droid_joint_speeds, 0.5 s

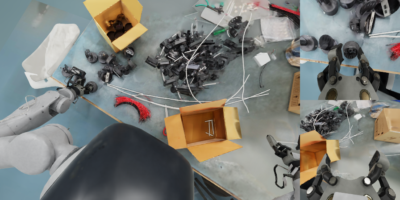R joints -76 -44 122 -105 -23 -28 79, 460 -451 329, 75 30 -59, 39 -92 2, 121. L joints 151 -41 -114 -120 33 13 -18, 236 457 64, 61 8 -79, 12 -99 0, 44. Camera 194 7 1017, 16 10 -98, 53 -85 0

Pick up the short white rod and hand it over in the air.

[0.00, 0.00, 0.00, 0.00, 0.00, 0.00, 0.00, 0.00, 0.11, 0.23, -0.23, -0.04, 0.10, -0.53, -0.25, 0.65]
